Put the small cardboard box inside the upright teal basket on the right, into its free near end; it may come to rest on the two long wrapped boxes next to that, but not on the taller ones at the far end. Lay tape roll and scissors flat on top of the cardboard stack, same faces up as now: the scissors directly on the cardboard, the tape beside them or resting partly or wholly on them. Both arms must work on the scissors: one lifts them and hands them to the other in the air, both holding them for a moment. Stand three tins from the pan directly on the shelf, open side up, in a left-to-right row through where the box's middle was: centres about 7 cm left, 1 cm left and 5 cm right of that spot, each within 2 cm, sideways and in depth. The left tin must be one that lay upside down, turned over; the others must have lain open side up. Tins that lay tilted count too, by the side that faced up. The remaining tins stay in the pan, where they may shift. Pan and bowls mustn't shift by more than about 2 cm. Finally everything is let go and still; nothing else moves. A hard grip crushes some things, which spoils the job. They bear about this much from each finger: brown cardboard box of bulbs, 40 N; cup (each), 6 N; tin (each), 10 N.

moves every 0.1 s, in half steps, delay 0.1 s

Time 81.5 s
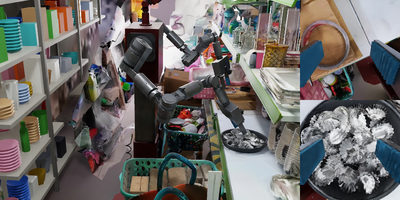C520 R609679633551584519530503405066e518626584 L611660746529596494448510415062e568622799 E500552

hold
hold
hold
hold
R502506500500500500488
R502510500500500500488
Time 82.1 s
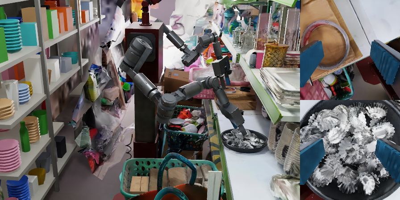C520 R609680632551584519530503405063e517625583 L611660746529596494448510415062e568622799 E500552

R502510500500500500495
R502510498
R502510500
R502510500
R502510500
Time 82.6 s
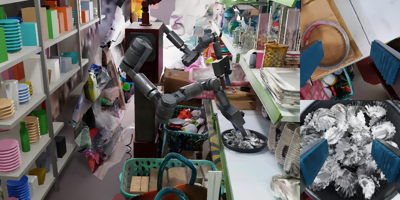C520 R610682632551584519530503405055e517626583 L611660746529596494448510415062e568622799 E500552

R502506500
R500504502e504492496
R502504502e504490496
R502506498
R502506500
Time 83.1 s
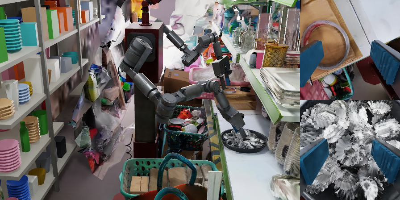C520 R610684633551584519531503405055e517625583 L611660746529596494448510415062e568622799 E500552

R502506500
R502506502
R500506502
R500506500
R502506500
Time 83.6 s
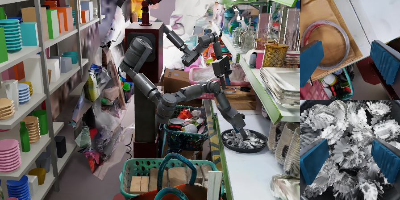C520 R611685632551584519530503405055e518625583 L611660746529596494448510415062e568622799 E500552

R502506502
R502506502
R502504500
R500502500500500500485
R500502500500500500485
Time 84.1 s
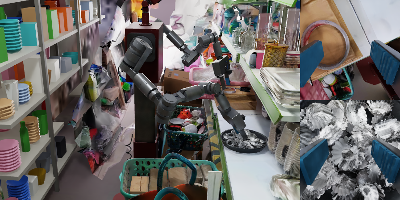C520 R611686632551584519530503405051e518626584 L611660746529596494448510415062e568622799 E500552

R500502500500500500494
hold
Re502492496
Re502492496
R500500498500500500507
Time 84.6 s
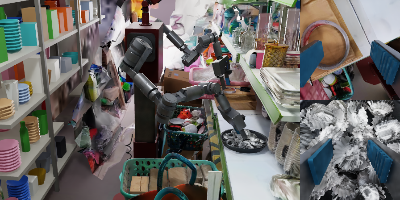C520 R612686633551584519530503405044e518625584 L611660746529596494448510415062e568622799 E500552

hold
hold
hold
R500490500
R500478500
R498474500
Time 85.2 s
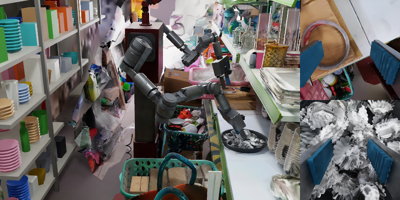C520 R611685633551584519531503405044e518624583 L611660746529596494448510415062e568622799 E500552

R498474500
R498474500
R496474500
R498484500
R500496500
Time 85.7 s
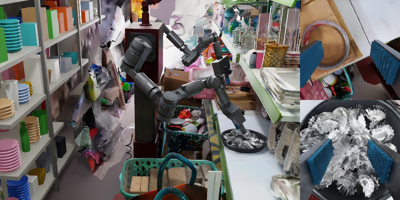C520 R610679633551584519531503405044e519622583 L611660746529596494448510415062e568622799 E500552

hold
hold
R502500520500498500500e511504511
R508500568498494502500e534516536
R509500620498490502500e558526568
R506492646498488500500e562528588
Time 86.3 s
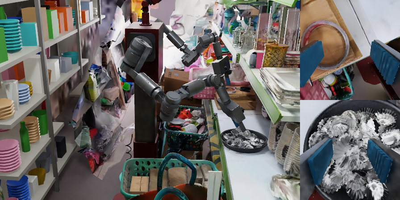C520 R611679642549585520533503406044e523624587 L611660746529596494448510415062e568622799 E500552

R501488637498488498500e554524585
R499490595500492498500e533516561
R499496540e513506525
R499498508
hold
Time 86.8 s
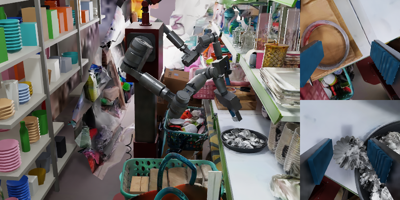C520 R611677666549584523539502408044e533629603 L611660746529596494448510415062e568622799 E500552

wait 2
R504508518e504506514
R511526565500496498500e516520553
R513544617500490498500e523532594
R506548646500488498500e519534617
R498540641500488496500e511528614
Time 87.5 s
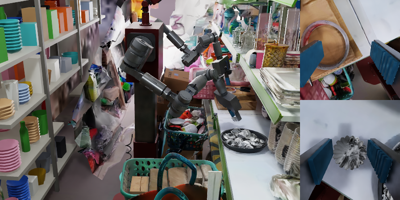C520 R614683681549584524542501409044e536632614 L611660746529596494448510415062e568622799 E500552

R493524597500492498500e503518578
R495510541e500506534
R499502508
hold
hold
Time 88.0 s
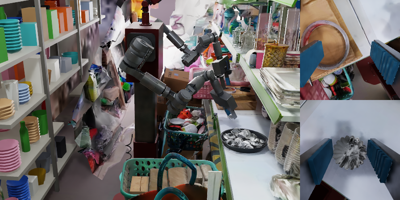C520 R613688698548584526546501411044e537636629 L611660746529596494448510415062e568622799 E500552

hold
R500508500
R500516500
R498518500
R498520498
R500516500
R500512500
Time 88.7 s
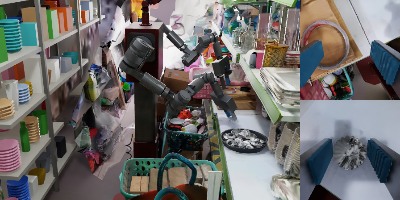C520 R613691698549583526546501411044e536637629 L611660746529596494448510415062e568622799 E500552

R500510500
R500510500
R500504502500498498514
R500500500500498498511
R500502500
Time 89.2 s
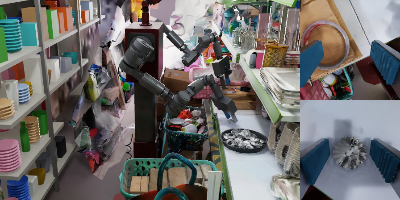C520 R613693698549583526546500411054e535638629 L611660746529596494448510415062e568622799 E500552

R500502500
hold
hold
R498492500
R498484500
R500484500
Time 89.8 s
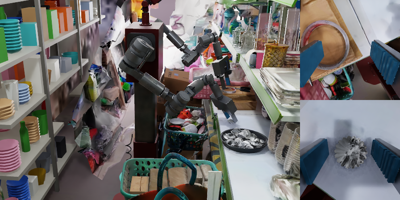C520 R613692698549583526547500412055e535638628 L611660746529596494448510415062e568622799 E500552

R500484500
R498482500
R496482500
R496482500
R496482500
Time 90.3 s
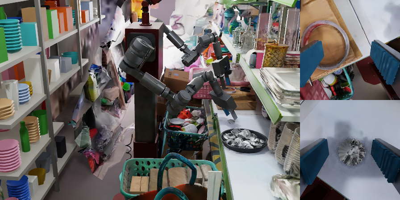C520 R612688698549583526547500412055e536636628 L611660746529596494448510415062e568622799 E500552

R498490500
hold
hold
hold
R502500486e500496486
R502494449500498498500e498492448
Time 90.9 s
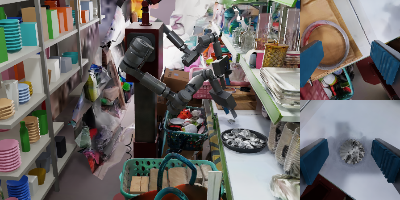C520 R612686697549583526547500412055e536635626 L611660746529596494448510415062e568622799 E500552

R498488410502496496500e487484403
R485486385502496496500e474474376
R471484383500496498500e464466375
R465486401500496500500e462468396
R475492436e470478433
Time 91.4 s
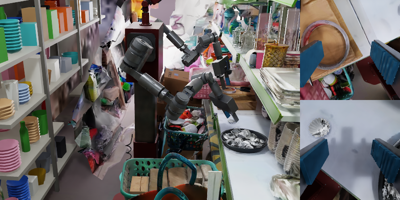C520 R608682674550582529550500414055e532630603 L611660746529596494448510415062e568622799 E500552

R489498473e487490471
R497498494
hold
hold
hold
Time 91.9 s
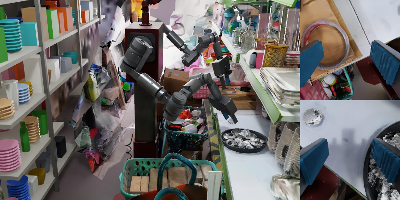C520 R605681668550582529551500414055e528627594 L611660746529596494448510415062e568622799 E500552

R499504488e492496487
R493510453502498502500e475484459
R486512413e452468429
R479510386506500501500e434456413
R475504384508504499500e424452416
R477498398508508499500e430458435
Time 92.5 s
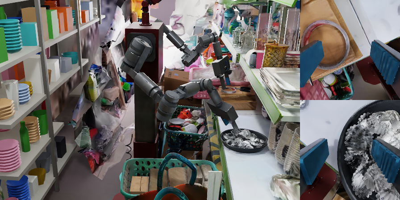C520 R602683650549581533552503415055e519621582 L611660746529596494448510415062e568622799 E500552

R485496433504506500500e453474461
R493498473e480490486
R498500496
hold
hold
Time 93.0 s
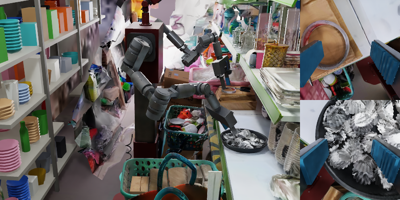C520 R599683639550580533549505413055e510616574 L611660746529596494448510415062e568622799 E500552

hold
R502506500
R502512502
R502512502
R502510502
R502510502
R502510502
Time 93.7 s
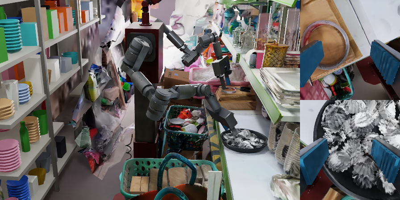C520 R600684639550580533549505413055e511616574 L611660746529596494448510415062e568622799 E500552

R502508502
R500504502
R500504502
R502506500
R502508502
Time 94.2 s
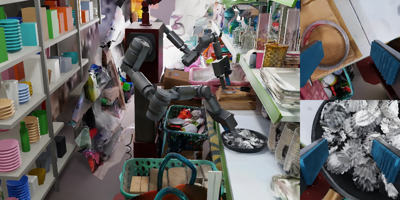C520 R600686640550580533549505413055e511617575 L611660746529596494448510415062e568622799 E500552

R502506502
R500506502
R500506502
R502506500
R502504500
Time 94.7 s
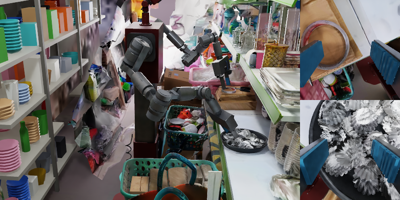C520 R600687640550580533549505413055e511618575 L611660746529596494448510415062e568622799 E500552

R502506502
R502508502
R502506502
R500504502
R500502500500498500485
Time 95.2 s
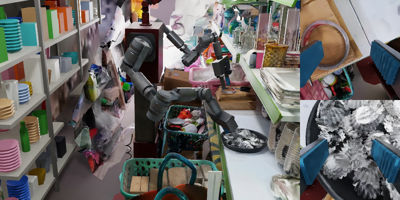C520 R601689640550580533549505413055e512618576 L611660746529596494448510415062e568622799 E500552

R500502500500498500485
R500500500502500500494
hold
hold
hold
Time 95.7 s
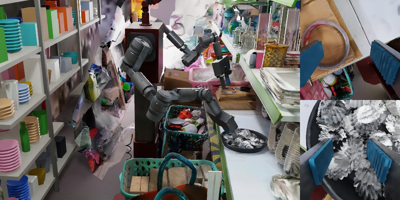C520 R601689641550579534550506414043e512618576 L611660746529596494448510415062e568622799 E500552

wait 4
R500500500500500500504
hold
R500502500500500500495
R500500500500500500493
hold
hold
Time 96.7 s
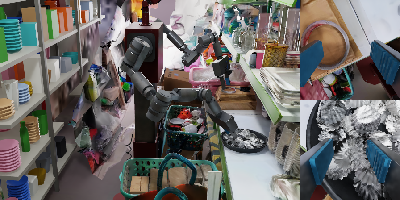C520 R601689641550579534550506414042e512618576 L611660746529596494448510415062e568622799 E500552

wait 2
R500490500
R500480500
R498474500
R498474500
R498474498
R498474500
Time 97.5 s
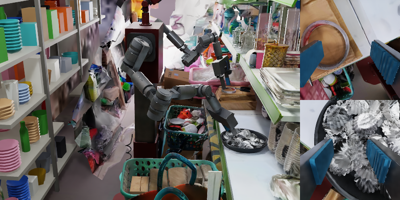C520 R600684641550580534550506414042e512616575 L611660746529596494448510415062e568622799 E500552

R498486500
R500496500
hold
hold
R503500512e511506507
R511498543496500502500e535518528
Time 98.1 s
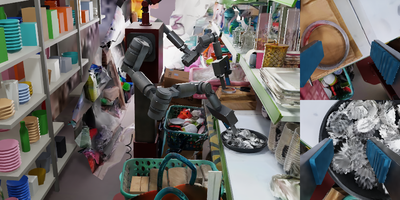C520 R600681641550580534550506414042e513616576 L611660746529596494448510415062e568622799 E500552

R521492576492500503500e562530553
R527484596492502501500e572532568
R524480590494504499500e562528567
R515484561e540520548
R505494526e514508519
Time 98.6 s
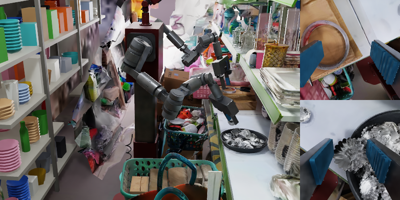C520 R605678660550582529548502412042e526622588 L611660746529596494448510415062e568622799 E500552

R501500506
hold
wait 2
R505506511500502498500e505510511
R519522540500506498500e517528542
R526536574500510498500e529546577
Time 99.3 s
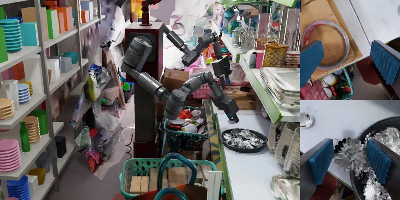C520 R607678663552581527546501411042e528624593 L611660746529596494448510415062e568622799 E500552

R525540594500510498500e529552599
R516534593500508496500e519548596
R507522566500506498500e510532567
R501510528e503512530
R501502506
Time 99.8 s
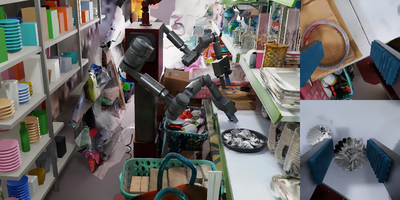C520 R611687682554581523539500408042e533634612 L611660746529596494448510415062e568622799 E500552

hold
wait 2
R500508500
R500516500
R498520500
R498520500
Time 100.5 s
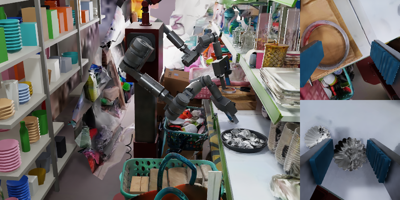C520 R612688682555580523539500408042e533635613 L611660746529596494448510415062e568622799 E500552

R500516500
R500512500e491514507
R500510500e491514507
R498510502
R500506500500500500512
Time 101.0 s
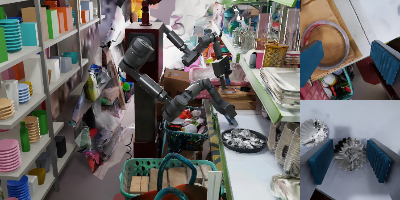C520 R612692682555581523539500408042e531638613 L611660746529596494448510415062e568622799 E500552

R500502500500500500512
R500500500500500500505
hold
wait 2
R500492502
R500484502
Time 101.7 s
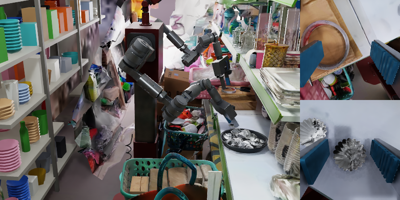C520 R612692681555581523539500408053e531638614 L611660746529596494448510415062e568622799 E500552

R498482500
R498484500
R498484500
R498482500
R496482500
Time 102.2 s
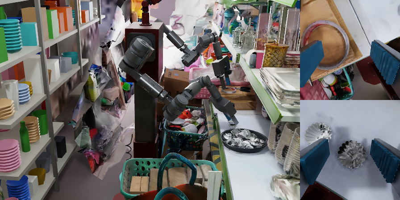C520 R611688682554581523539500408053e532637613 L611660746529596494448510415062e568622799 E500552

R496482498
R498490500
Re494508505
Re494510505
hold
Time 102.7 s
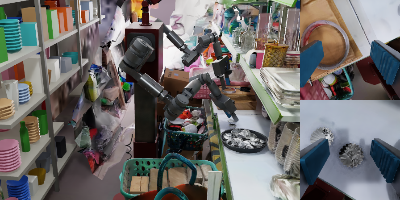C520 R611685682555580523539500408053e532636613 L611660746529596494448510415062e568622799 E500552

hold
hold
R504498500502500498500e496504496
R514494496505500491500e487510491
R524488495510500483500e474518485
R533482488513500476500e463524478
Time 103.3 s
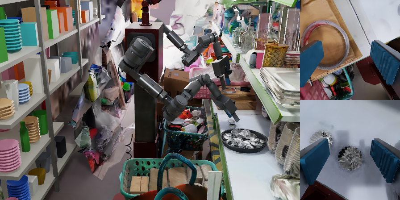C520 R613684682558577525539501408053e530638612 L611660746529596494448510415062e568622799 E500552

R536474482513498470500e453528473
R535466474512496466500e444530468
R526458467512494462500e436528465
R516454462507492459500e429526462
R502452464501488458500e428522464
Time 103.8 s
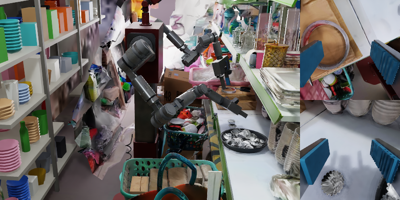C520 R621674676577552536543498409053e516645604 L611660746529596494448510415062e568622799 E500552

R486452467498486460500e428516466
R473456473496484462500e430510468
R464464480492482467500e434506469
R458474487489482473500e443502474
R461480492489484477500e451500479
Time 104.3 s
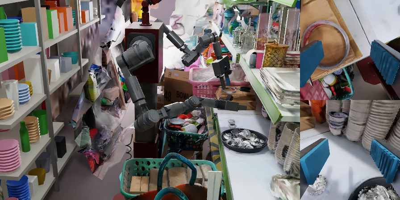C520 R616662670585525547552479417053e499648596 L611660746529596494448510415062e568622799 E500552

R467488496492488483500e464498484
R478496498495494491500e479498490
R492500499e492500497
hold
hold
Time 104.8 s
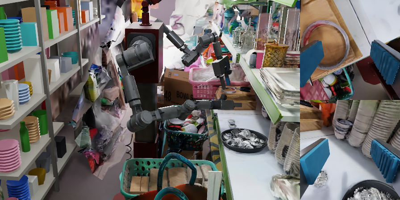C520 R610660669583519552555469423053e492648593 L611660746529596494448510415062e568622799 E500552

hold
hold
R502498500e502498498
R506496503500496498500e508496497
R515492504499492494500e516496498
R523490507499490490500e524494499
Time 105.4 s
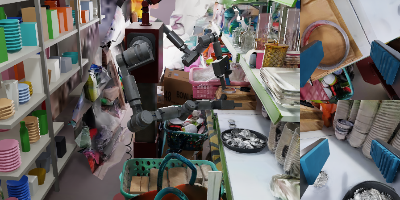C520 R611659669583518553556468424053e493647593 L611660746529596494448510415062e568622799 E500552

R525490511497486490500e532492498
R524492513493482491500e540486496
R526496513491478491500e542484497
R523506511489476495500e546482499
R519518506486476500500e548480499
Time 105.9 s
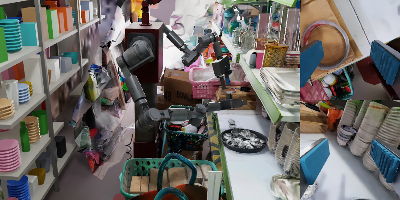C520 R617658672574515565565460435053e502644592 L611660746529596494448510415062e568622799 E500552

R514528496482474504500e548476499
R511538487481474508500e550472500
R507546475479476514500e550470500
R502550462478478521500e548468501
R496552448477482525500e544466499
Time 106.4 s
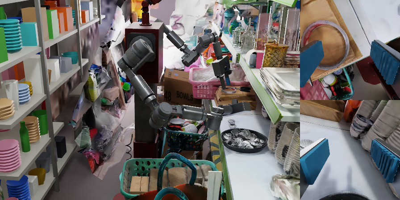C520 R619668669556532576581458459053e515637592 L611660746529596494448510415062e568622799 E500552

R491550439477488529500e540464500
R486544431479492531500e536466498
R484538425479494531500e534466500
R482530428481498528500e530468501
R483520436485500526500e524472501
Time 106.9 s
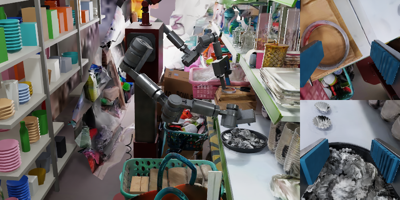C520 R616681652536559572593476473053e525629592 L611660746529596494448510415062e568622799 E500552

R484514445489502523500e520476502
R487508459492502517500e514482500
R491504477495502509500e508490499
R497500490e502498500
hold
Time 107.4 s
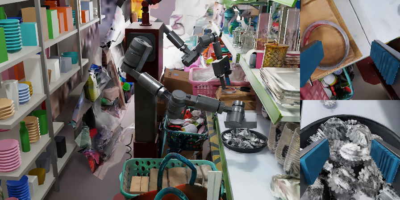C520 R612683641527569567596488473053e528624592 L611660746529596494448510415062e568622799 E500552

hold
hold
hold
R500508500500500500494
R500512502500500500494
R500510504
